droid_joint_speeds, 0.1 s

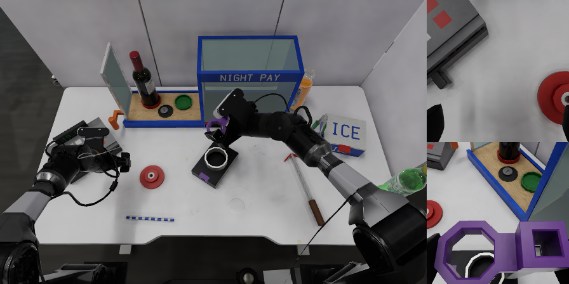R joints 30 99 -77 35 33 -50, 378 -11 243, 43 64 -64, 83 -55 1, 88. L joints 0 83 -46 -1 37 0, 308 311 120, 34 0 -94, 1 -100 1, 99. Camera -4 -9 855, 47 2 -88, 2 -100 -1

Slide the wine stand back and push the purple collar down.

[-0.01, 0.05, 0.19, 0.30, -0.20, -0.35, 0.19, 0.00, 0.00, 0.00, 0.00, 0.00, 0.00, 0.00]
